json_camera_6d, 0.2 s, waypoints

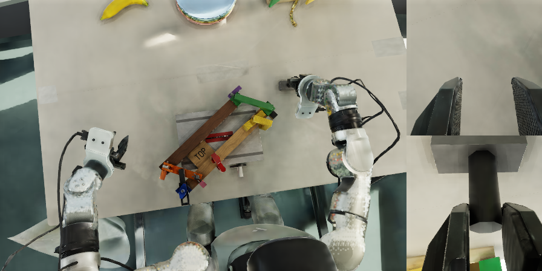R 272 -163 812, -10 -35 93, -99 4 -10, 18. L -202 4 671, 23 -62 75, 95 29 -5, 28. Camera 833, 0 -16 -99
{"right": {"position": [0.272, -0.163, 0.812], "rotation": [0.005, 0.935, 0.355, -0.994, 0.041, -0.096], "gripper": 0.018}, "left": {"position": [-0.202, 0.004, 0.671], "rotation": [0.190, -0.731, -0.656, 0.955, 0.293, -0.049], "gripper": 0.028}}

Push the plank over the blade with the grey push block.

{"right": {"position": [0.274, -0.163, 0.812], "rotation": [0.003, 0.935, 0.354, -0.995, 0.040, -0.096], "gripper": 0.000}, "left": {"position": [-0.202, 0.004, 0.671], "rotation": [0.190, -0.731, -0.656, 0.955, 0.292, -0.049], "gripper": 0.029}}
